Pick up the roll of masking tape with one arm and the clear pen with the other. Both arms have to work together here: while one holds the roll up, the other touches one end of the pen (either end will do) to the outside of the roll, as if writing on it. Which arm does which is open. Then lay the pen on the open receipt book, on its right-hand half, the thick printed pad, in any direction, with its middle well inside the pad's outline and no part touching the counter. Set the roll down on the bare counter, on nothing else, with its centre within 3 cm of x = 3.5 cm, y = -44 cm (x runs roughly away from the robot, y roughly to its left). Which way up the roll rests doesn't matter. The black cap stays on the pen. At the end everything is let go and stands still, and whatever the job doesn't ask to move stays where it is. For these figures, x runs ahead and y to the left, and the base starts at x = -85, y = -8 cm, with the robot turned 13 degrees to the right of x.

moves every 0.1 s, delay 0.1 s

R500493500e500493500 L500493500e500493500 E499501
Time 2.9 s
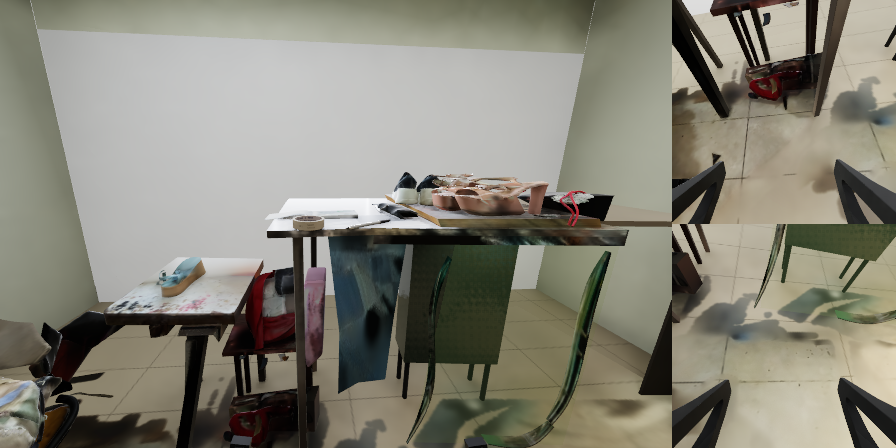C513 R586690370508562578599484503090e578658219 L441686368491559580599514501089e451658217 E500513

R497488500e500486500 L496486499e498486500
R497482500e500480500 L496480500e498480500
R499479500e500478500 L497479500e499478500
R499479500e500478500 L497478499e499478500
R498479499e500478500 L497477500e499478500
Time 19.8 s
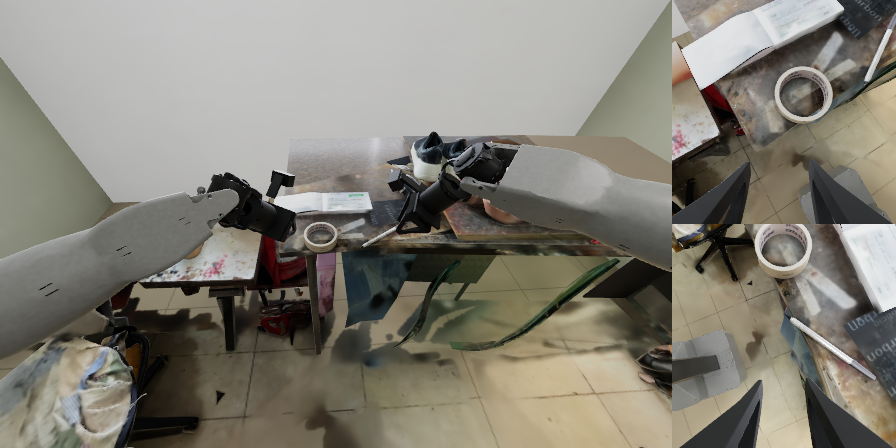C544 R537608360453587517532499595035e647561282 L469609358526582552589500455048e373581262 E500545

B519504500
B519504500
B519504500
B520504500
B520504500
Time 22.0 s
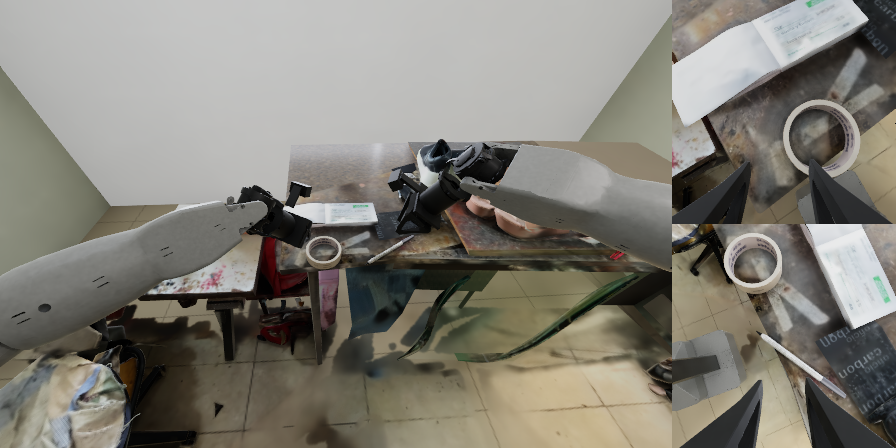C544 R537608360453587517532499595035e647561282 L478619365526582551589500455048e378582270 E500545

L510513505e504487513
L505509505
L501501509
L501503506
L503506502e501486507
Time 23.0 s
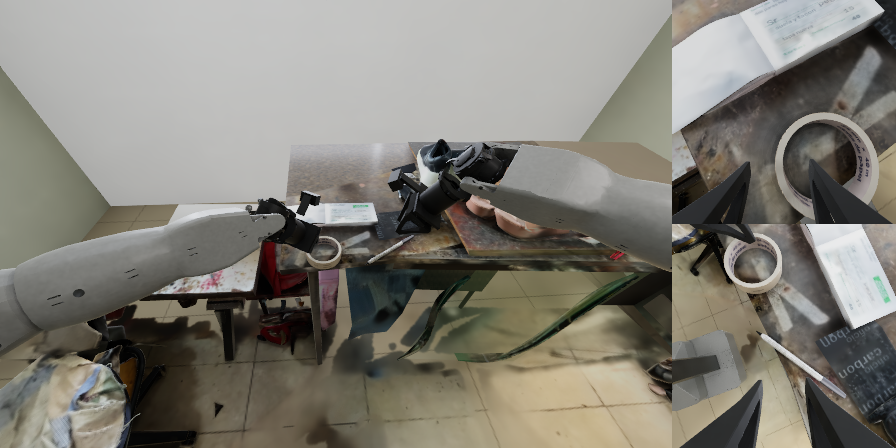C544 R537608360453587517532499595035e647561282 L482628368526582551589500454048e380577275 E500545

Le501491505
L500496502
L500492505
L500495503
L500498501
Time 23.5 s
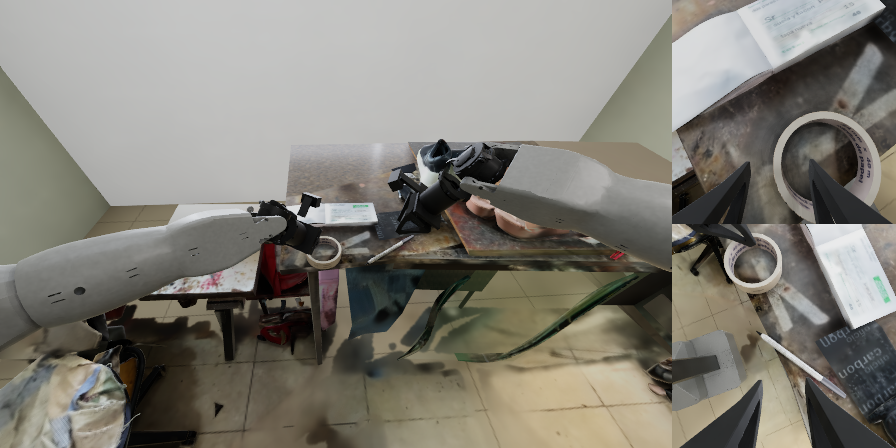C544 R537608360453587517532499595035e647561282 L482630367526582551589500454048e381576276 E500545

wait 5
L501499503499500501500
L501499506
R500504503500493500500 L502506505
R500510505500486500500e495484509 L501513502e502495504
R503512509500484499500e492486511 L500516500e501495503
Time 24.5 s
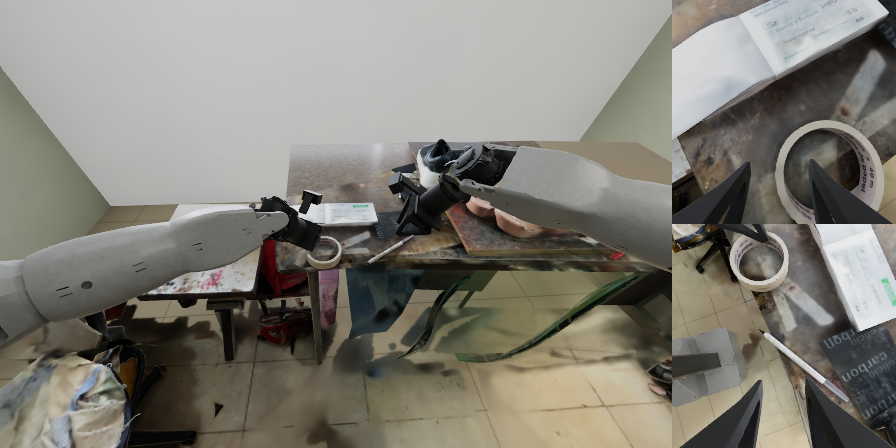C544 R539614359451587510522501597035e646560283 L483631369526582551589499455048e382576277 E500545

R499502512502483500500 L498515500
R497500512502483501500 L500506502
R498505510501483500500 L500505501
R499511508500483500500e486512512 L500504499500501500460
R499511508500483500500e486518511 L499503499500500501460
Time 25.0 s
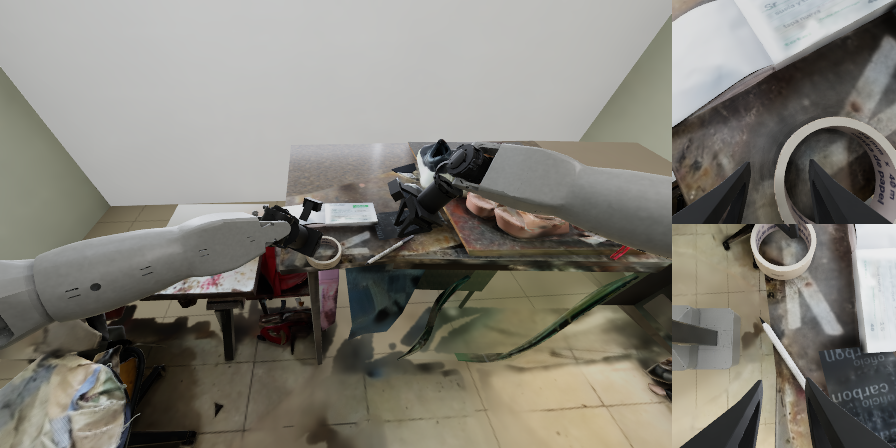C544 R539616364451587496491499600035e641558289 L482636369526582550589500454033e382575278 E500545

R499517505499483500500 L499502499500500501467
R498517505500483500500 L499501499500500500487
R497514505500483500500 L500501499500500500490
R497511505500483500500e483515512 L500501499500500500490
R498512505500483500500e482518511 L500487499500500498490
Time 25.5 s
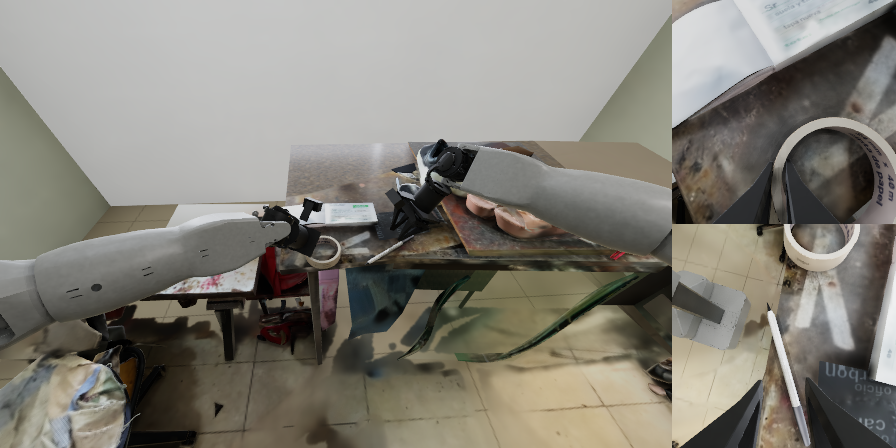C544 R540623367455587481461500592035e634563294 L482636370526582551589500454011e381575277 E500545

R497517502499483501500 L500472499501500495490
R498520500499488500500 L499463499502500491490
R497515502500494500500 L495460502503500490490
R498513501500496500500 L493468502503499491490
R499510501500497500500 L494479500502499494490
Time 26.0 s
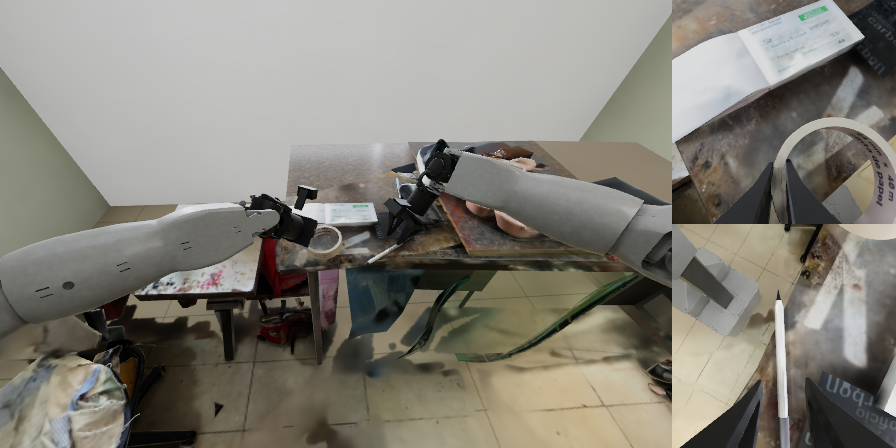C544 R539630368458587473445499583035e628569297 L482623370536577553588490454011e378572274 E500545

R499505500 L497483498501500495490e492489493
Re498506499 L498484499501500495490e493489495
Re499505499 L497481501502499496490
R499501499 L495486501501499497490
L497488500501500497490
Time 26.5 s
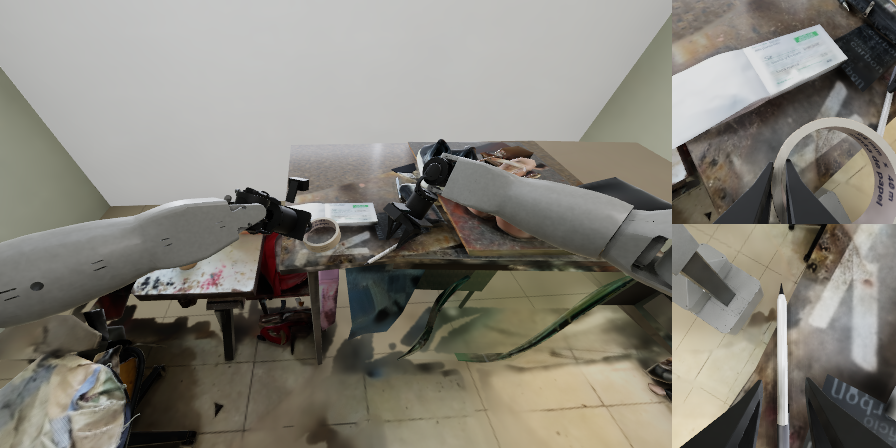C544 R539633368459587472443500582035e627571298 L481618368542574553587484454011e375569271 E500545

R499498500 L497488500501500497490
R498498500 L498487500501500497490
L498487500501499497490
L498490501
L499494500
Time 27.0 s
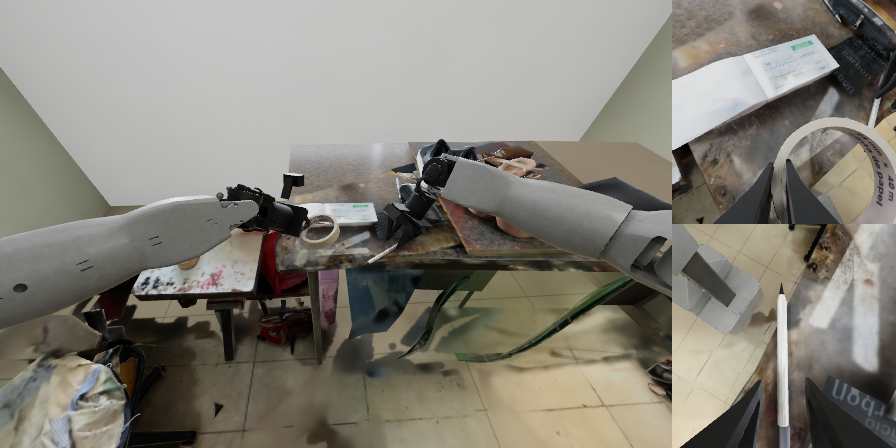C544 R539633368459587472443500582035e627571298 L481615368545571554587480454011e373569269 E500545

L499495501
L499495501
L499495501
L499496501
L499496501
L500497500
L500498500
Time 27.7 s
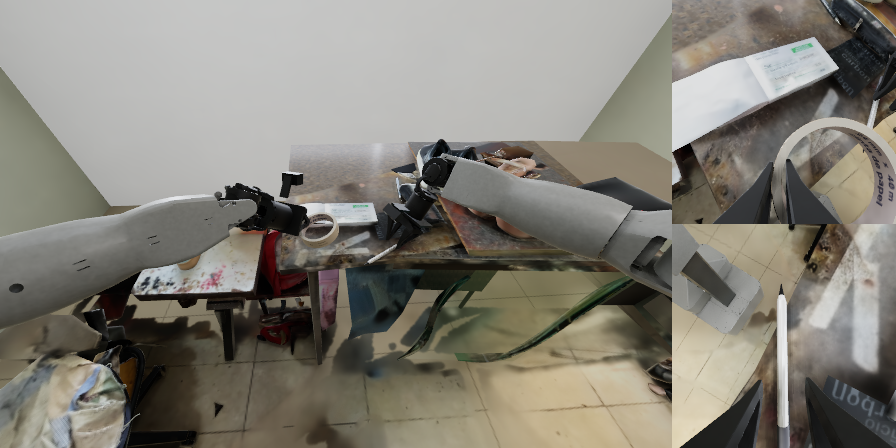C544 R539633368459587472443500582035e627571298 L480614368545571554587480454011e373568269 E500545

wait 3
R500502500
R500505500
R500505500500499500500
R500506500
R500506499500498500500
R500505500
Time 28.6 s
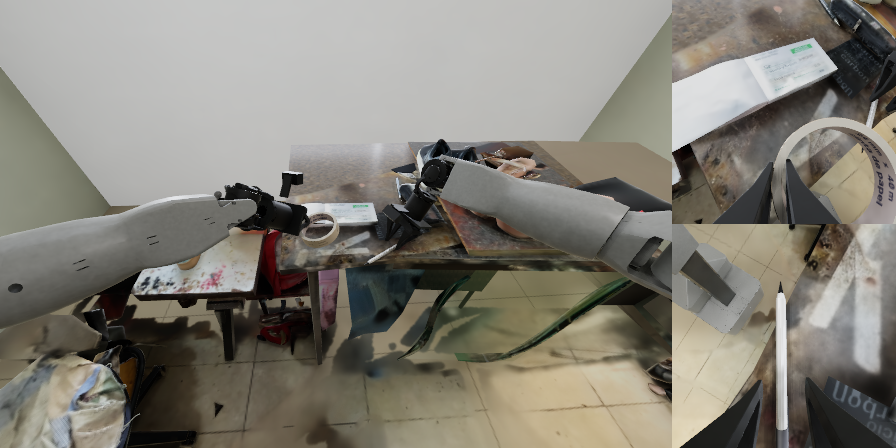C544 R539634368459587472443499582035e626572298 L481614368545571554587480454011e373568269 E500545

R500506500
R500506499
R500506499
R500506500
R500506500
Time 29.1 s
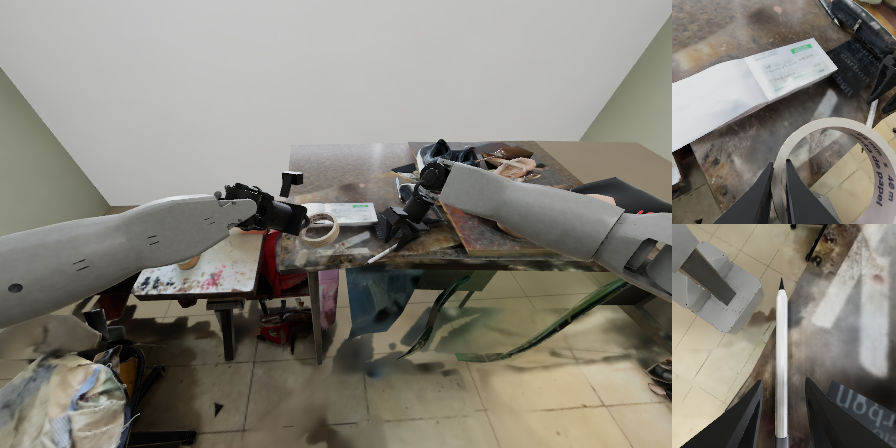C544 R539637368459587471442500582035e626573298 L481614368545571554587480454011e373568269 E500545

R500506500
R500506499
R500506500
R500506500
R500500500
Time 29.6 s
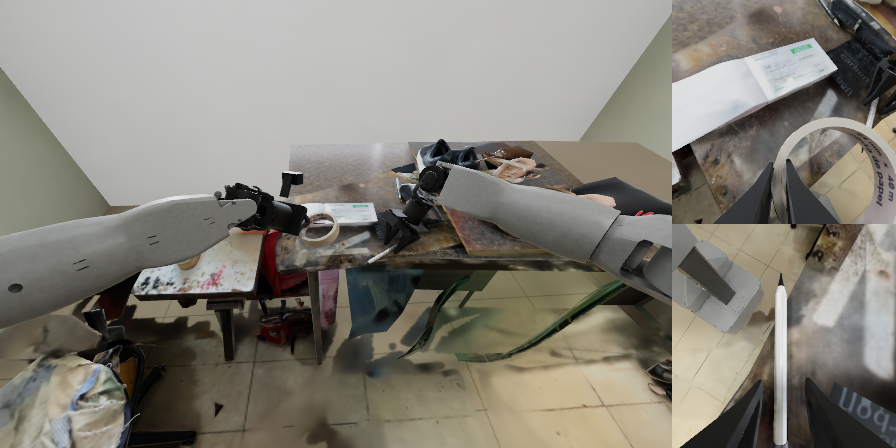C544 R539638368459586471442500581035e625573298 L481614368545571554587480454011e373568269 E500545

hold
hold
hold
R500501500500500500464
R500500500500500500464
R500500500500500500479
